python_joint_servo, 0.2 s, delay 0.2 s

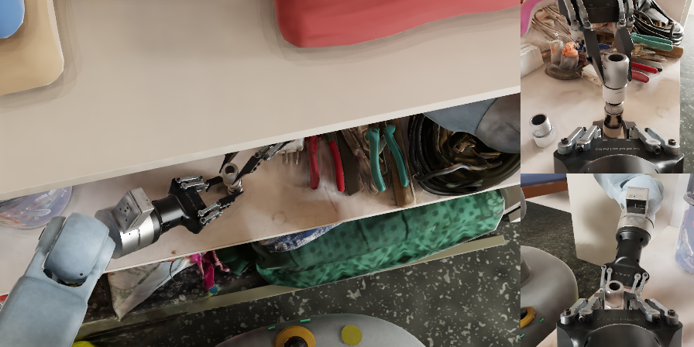R joints -6 68 -38 55 27 17 -85, 405 43 102, -50 71 -49, 81 58 1, 26. L joints 51 -49 6 -92 -16 9 40, 405 40 17, 28 -79 -55, -94 -33 1, 27. Camera 136 55 1003, 28 -6 -96, -22 -98 0
right.servo_j([-0.101, 1.183, -0.661, 0.964, 0.471, 0.295, -1.484])
right.gripper.move(0.026)
left.servo_j([0.894, -0.854, 0.107, -1.604, -0.285, 0.163, 0.691])
left.gripper.move(0.027)

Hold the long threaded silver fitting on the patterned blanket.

right.servo_j([-0.087, 1.176, -0.694, 0.961, 0.483, 0.304, -1.475])
right.gripper.move(0.000)
left.gripper.move(0.000)
